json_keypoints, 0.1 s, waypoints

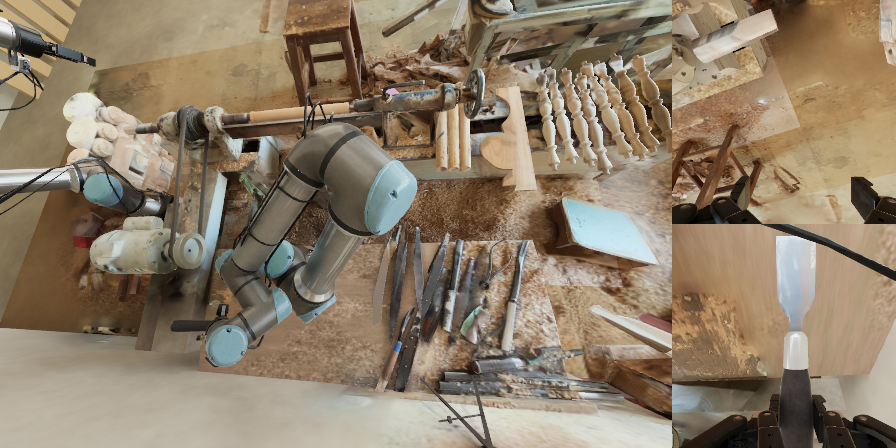R -255 -272 159, -20 59 -78, -95 -31 1, 31. L 376 446 419, 47 1 -89, 0 100 1, 88. Camera 8 -715 900, 20 27 -94, 36 -92 -18
{"right": {"points": [-230.8, -343.4, 252.4, -230.3, -264.3, 158.6, -278.9, -280.2, 158.9]}, "left": {"points": [320.6, 445.2, 525.6, 376.4, 499.9, 419.9, 376.3, 392.3, 418.9]}}

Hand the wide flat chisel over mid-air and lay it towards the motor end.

{"right": {"points": [-228.2, -338.8, 252.0, -240.8, -263.1, 159.2, -260.7, -269.3, 159.2]}, "left": {"points": [320.6, 445.2, 525.7, 376.4, 499.9, 419.9, 376.3, 392.3, 418.9]}}
